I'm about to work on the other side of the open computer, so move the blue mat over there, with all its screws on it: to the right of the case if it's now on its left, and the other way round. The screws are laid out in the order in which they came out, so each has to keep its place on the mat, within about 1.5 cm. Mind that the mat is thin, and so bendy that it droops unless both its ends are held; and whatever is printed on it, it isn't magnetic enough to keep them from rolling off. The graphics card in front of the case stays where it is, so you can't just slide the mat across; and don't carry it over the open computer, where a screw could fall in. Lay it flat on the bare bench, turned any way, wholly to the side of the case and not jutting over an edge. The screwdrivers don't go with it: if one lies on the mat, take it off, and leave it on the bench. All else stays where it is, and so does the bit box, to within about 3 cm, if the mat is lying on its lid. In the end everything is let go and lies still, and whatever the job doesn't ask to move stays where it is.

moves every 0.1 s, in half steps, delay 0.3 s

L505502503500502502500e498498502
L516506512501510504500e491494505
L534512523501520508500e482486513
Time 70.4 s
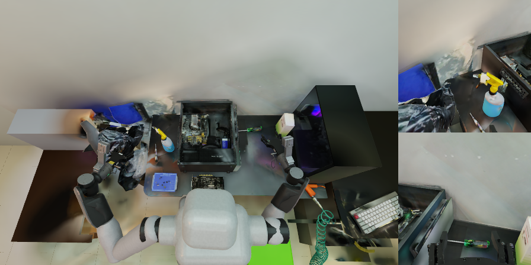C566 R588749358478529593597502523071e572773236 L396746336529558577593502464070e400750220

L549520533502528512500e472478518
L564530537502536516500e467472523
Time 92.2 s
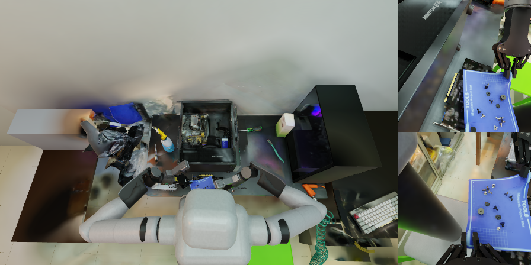C566 R513796283436570469468513594009e619738257 L480796301567574502530475408009e382727241

R526500496500500500492e517470491 L527498504500502500492
R529502494502502500492e521464489 L531498504
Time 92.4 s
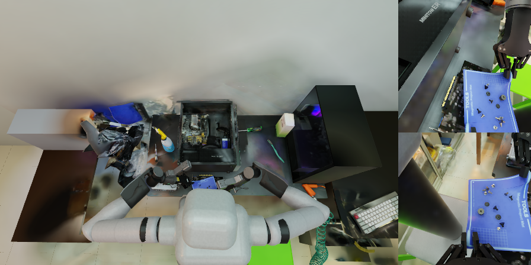C566 R516796283436570469468513594009e621736255 L483796300567574501530475408009e383730241

R530502496 L533496505502502498492
R529502494500502500492 L533496503502504500492
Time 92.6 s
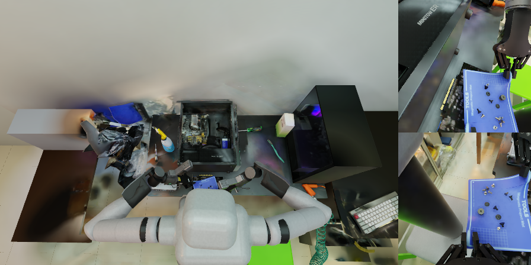C566 R518796283436570469468513594009e622734255 L485796300567574501530474408009e384732242

R529502494 L533496505
R529502494500504500492 L533496505500504498492
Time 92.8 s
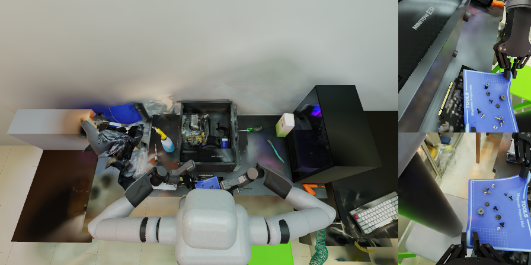C566 R521796283436571470469512594009e624730253 L488796301567574500529474408009e386736244

R530502496 L533496505
R520502495 L523496503
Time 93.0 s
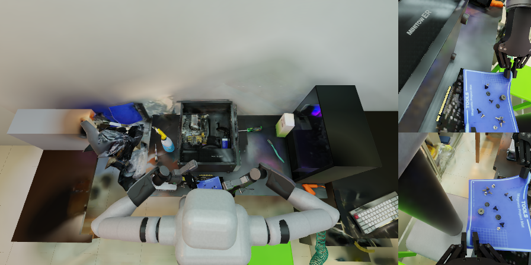C566 R523796282435570471469511594009e625728252 L490796301567574500528474407009e388738245

R520502495500504500492 L523496503504502501492
R523502493 L527498504506504501492
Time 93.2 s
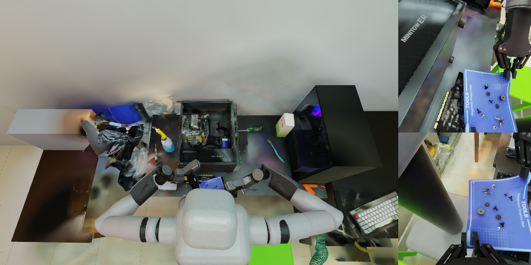C566 R527796282435570472471511595009e627724250 L494796301567574498526473407009e390742247

R529504490502504500492 L535496501506506499492
R527504492502506500492 L533498503506504501492
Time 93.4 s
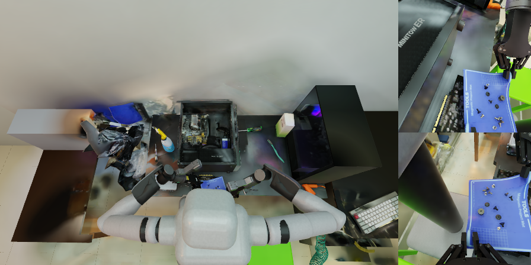C566 R528796282434570473472510595009e628722249 L496796301567574498526474407009e391743248

R527504490 L533498501506504501492
R527504490500504500492 L533498501508506501492e512510525
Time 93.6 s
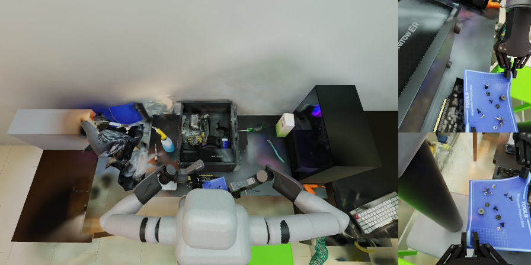C566 R531796282434571474473509596009e629719247 L499796301567574498524476406009e393745249

R527502492502506500492 L533498503508506501492e512508527
R529504490 L533496501506506499492
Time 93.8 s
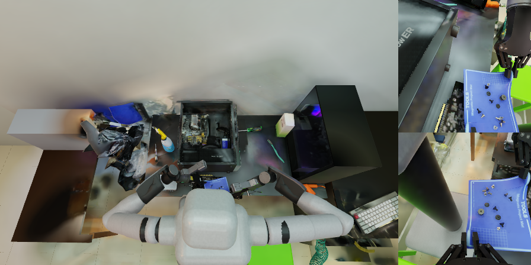C566 R533796281434571476474509596009e630716246 L501796301566575499524477405009e394747251

R519504491500502500492 L522496501
R517504493500504502492 L523498503506502501492
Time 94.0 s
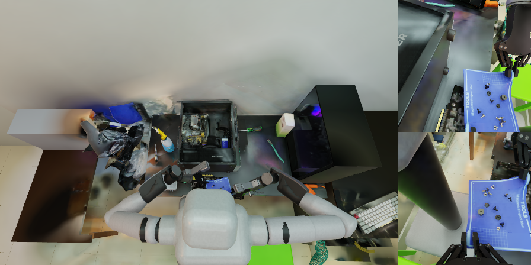C566 R536796281433571477476508597009e630713244 L504796301566575499522480404009e395748253

R521504493502506502492 L527500504508504503492
R529506490500506500492 L535496501508506501492
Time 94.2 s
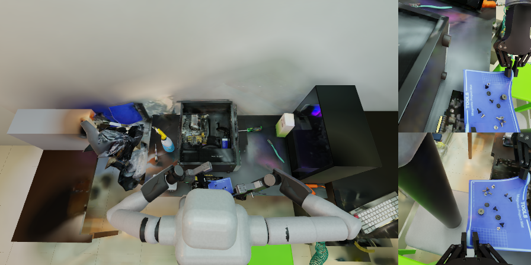C566 R539796280433571479477507597009e631709243 L507796301566575499520481404009e397749255

R527504490500506500492 L535498501510506501492
R527506490502506500492 L535498501510506501492e514504526
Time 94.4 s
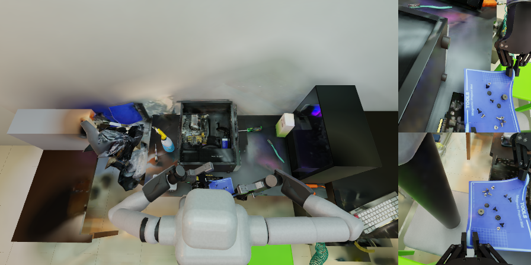C566 R540797280432571481479506598009e631707242 L510796301565576500519484403009e399751256

R527506490502506500492 L532498499508506501492e514504528
R527504490502506500492 L533498501510506501492
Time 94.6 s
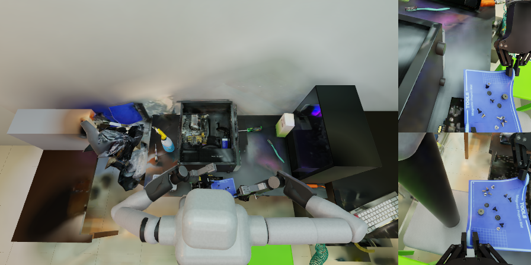C566 R543797280431571483481505598009e631703241 L513797301565576502517487402009e401752258

R525504490 L533498501510506501492
R527506492500504500492 L533500501508506501492
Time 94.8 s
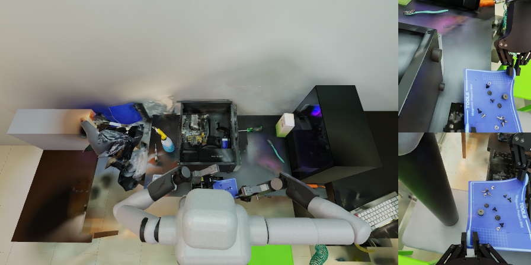C566 R545797279431571485483504598009e631700240 L516797301564577502515490402009e402752261

R525506494502506500492 L533500503510506501492
R527506494502506500492 L533500501510504499492
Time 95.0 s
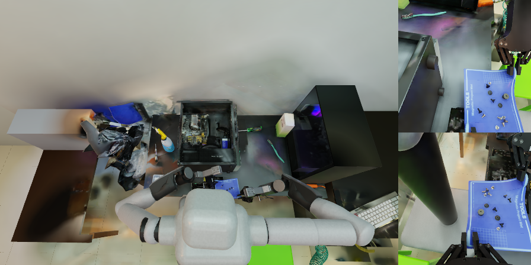C566 R548797278431571487485503599009e631697239 L519797301564577504513493401009e404753263

R527506492502504500492 L532500499510504499492
R529508494502504500492 L535500501510506501492
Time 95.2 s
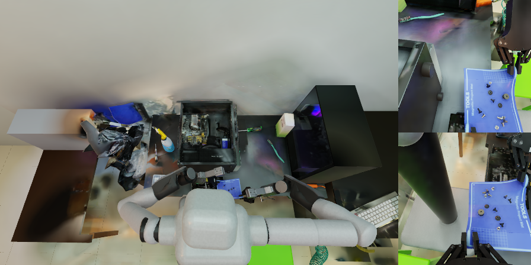C566 R550797278430571489487502599009e631695239 L522797302564577505511497401009e406755264

R529508494502504500492 L535500501510506501492e520504525
R527508494502506500492 L533498501512504500492
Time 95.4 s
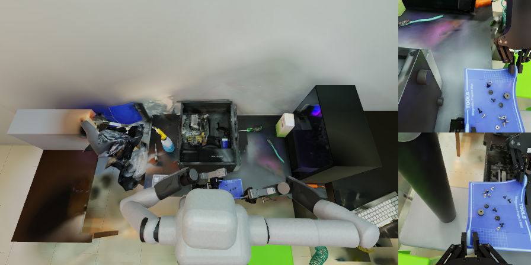C566 R552798278430571491488501599009e631693239 L524798302564577506511499401009e408755265

R521506493 L526498500510504501492
R523508495 L528500498508504499492
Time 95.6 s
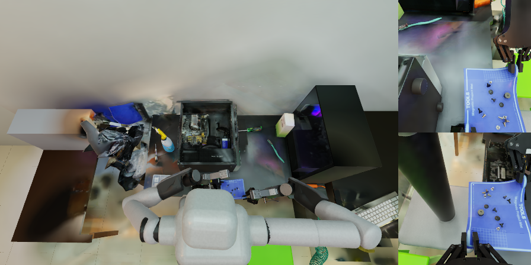C566 R555798278430571493489500599009e631691238 L527798302564577508509503400009e410756267

R526508498502502500492 L529502502510502499492
R528508496 L533502501510504501492
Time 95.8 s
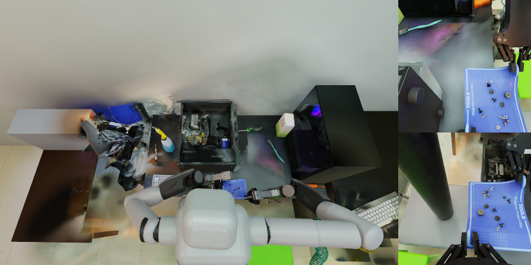C566 R557798278430571495491499600009e630690238 L529798302563577510508506400009e412757269

R530510496502502500492 L534502499510504501492
R530510498504502499492 L533502501512502500492
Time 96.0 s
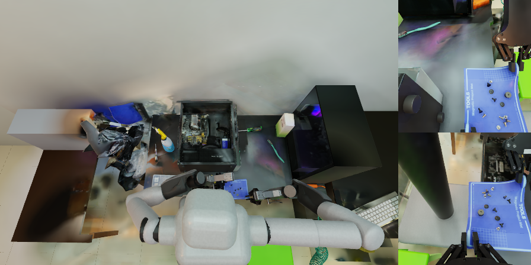C566 R559799278430571495492498600009e630689238 L532799302563576512507509401009e413757269

R530510496502504500492 L532504499512502498492
R530508496502504500492 L532504499510504499492
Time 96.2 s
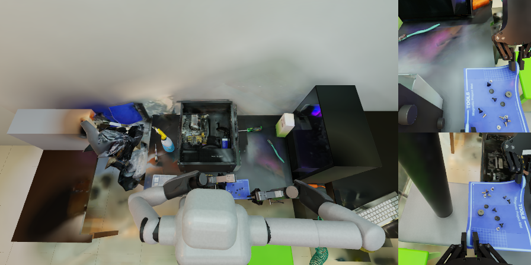C566 R563800278430571497492497600009e630688238 L535799303563576514505514401009e416759271

R524508497 L528502498508502499492e518502515
R526508498502500500492 L528502500510502501492
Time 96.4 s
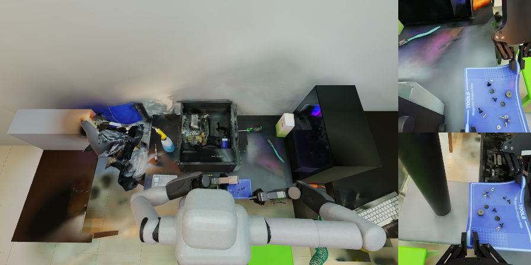C566 R565800278430571498493496600009e630687238 L538800303563576516505517402009e418759271

R526508498 L531504502510502501492
R530510500502500500492 L533504501510502501492
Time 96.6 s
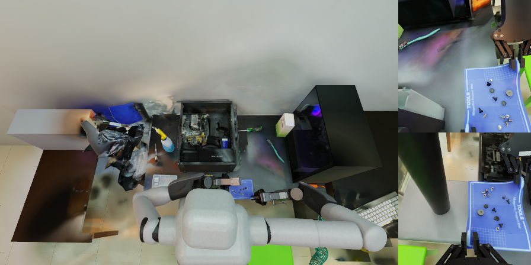C566 R567801278430571500494495600009e630687237 L540800303563575518504520402009e420760272

R528510500504500499492 L531504502510500499492
R528512500 L531502502510500499492
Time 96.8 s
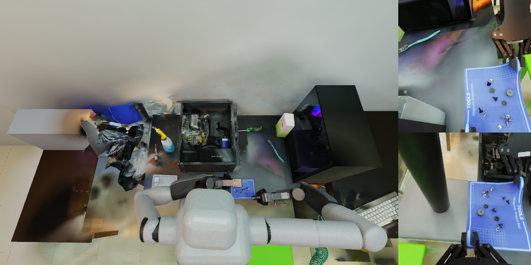C566 R571801278430571501494494600009e630687237 L544801303563575521504524403009e423760273

R528510500502502502492 L533504501510500501492
R530510500504500501492 L533504501510502501492
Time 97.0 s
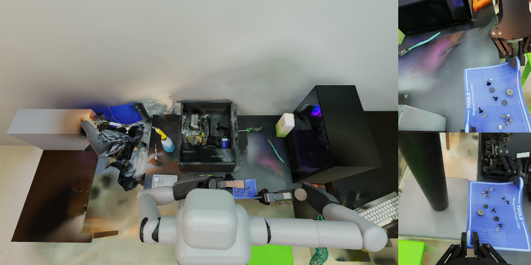C566 R573802279430571501494492600009e630687237 L546802303563574523503527404009e425761274

R530512500 L533504501510502499492
R518508499 L520502501506500499492
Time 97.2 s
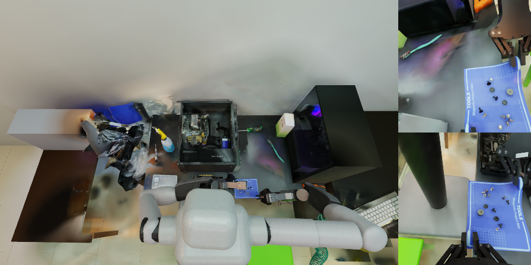C566 R576803279430571503495491599009e630687237 L549802304563573526504530405009e427762274

R516508502502502500492 L521502503504500499492
R521508505 L525504506506500499492
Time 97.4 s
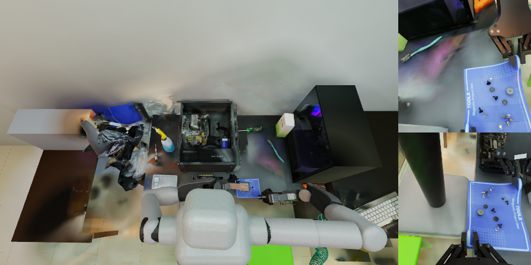C566 R579803279429571504494489599009e630688238 L552803304563572529503534406009e431763274

R527510506504500499492 L529502508508502499492
R527510508 L530502510508502499492
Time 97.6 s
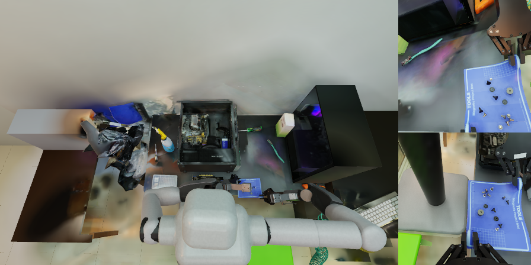C566 R580804280429571504495489599009e630688238 L553803304563572529503535406009e432763274

R527510508504500501492 L530504512508500499492
R528508510504500501492 L530504512506500501492
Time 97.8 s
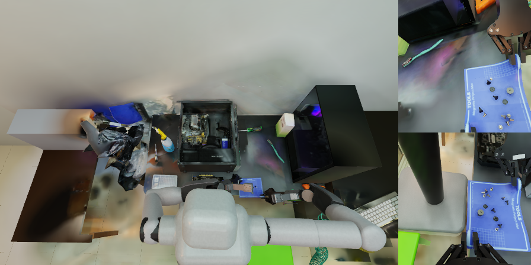C566 R583805280429571505495487599009e630689238 L556804305563571531503537407009e434764275

R527510508504500499492 L530502510506500501492
R527510508504500499492 L530502510508500499492
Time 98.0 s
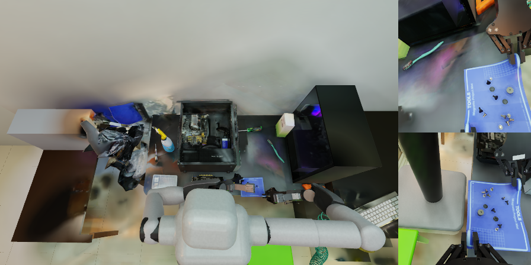C566 R585805281429570506495486599009e630690238 L558805306563571532503539408009e437764275

R517506506 L521502507
R515508506504500499492 L520502509
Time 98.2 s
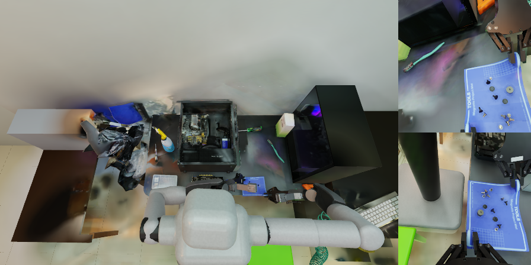C566 R588806283429570508495484599009e631691238 L561806307563570534503541409009e439764276

R518508510504502499492 L522502513504502499492
R522508511504502501492 L527500516
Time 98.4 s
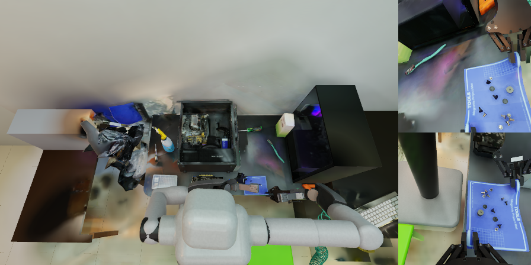C566 R591806284429570509495483598009e631692238 L564806308563569535503543410009e442764276

R522508513504502501492 L527502516504504499492
R522510513504502499492 L527502518
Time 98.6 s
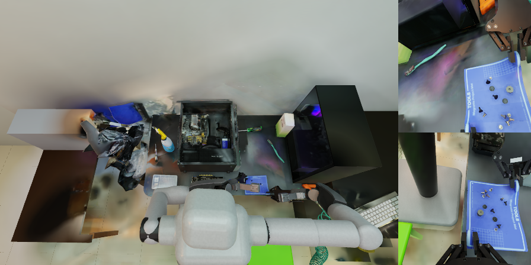C566 R592807285430570510495481598009e631693238 L565807309563569536503544410009e443764276

R522508513504502499492 L525502519504502499492
R522508515506502501492 L527502518
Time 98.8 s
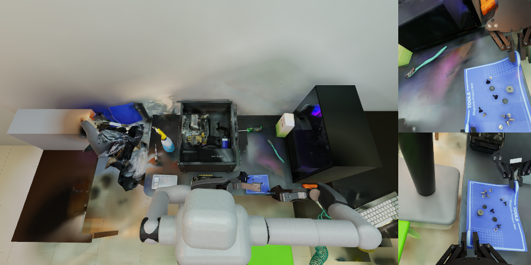C566 R595808286429570512496479598009e631695239 L568807311563569536502545411009e446764278

R522508515 L527502518504502499492
R515508508 L520500511
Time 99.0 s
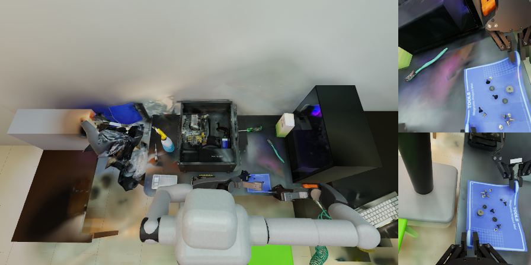C566 R597808287430570513497478598009e631696239 L570808312564568536501545411009e448763279

R513510508502502500492 L516502512
R513512508504502499492 L518506514504502499492
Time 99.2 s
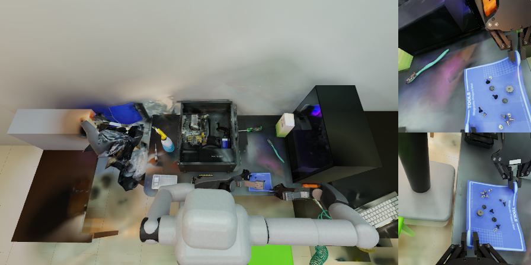C566 R599809289429569515497476597009e631697239 L572809314564568536501546411009e450763279

R516514510 L520508513
R515514508502500500492 L518508512
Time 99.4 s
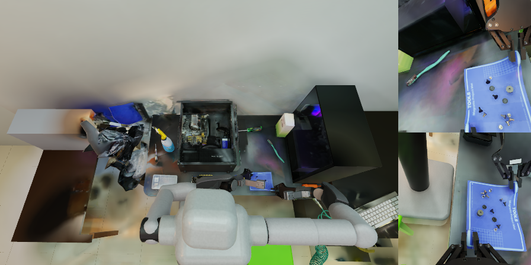C566 R600809290429569516498476597009e631698239 L574809315564568536501547412009e452763280

R513512508 L516506512
R511510506502500502492 L516504510502502500492
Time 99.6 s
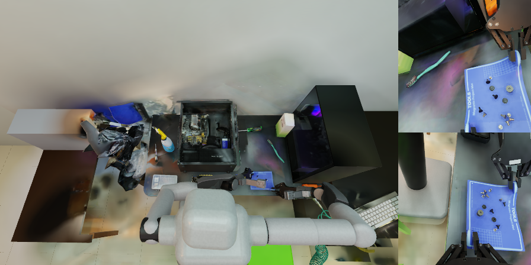C566 R602811291430569517498474597009e631700240 L576810317564568537500547412009e453762280

R509510507 L514502510
R509510505502502500492 L514502510
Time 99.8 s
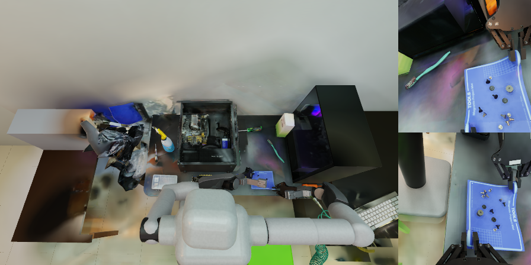C566 R604812292430569518498473596009e631702240 L578812318564567537500548412009e455762280

R509508505 L511502508504500499492
R508508501 L511502506
